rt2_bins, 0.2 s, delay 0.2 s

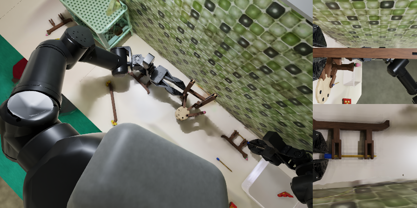R 418 -351 19, 1 26 -97, 100 -3 0, 8. L 368 57 118, 13 -99 0, -99 -13 0, 16. Camera 160 37 851, 11 10 -99, 67 -74 0

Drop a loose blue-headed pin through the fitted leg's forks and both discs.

0 128 125 128 128 128 128 255 128 128 128 128 128 128 255
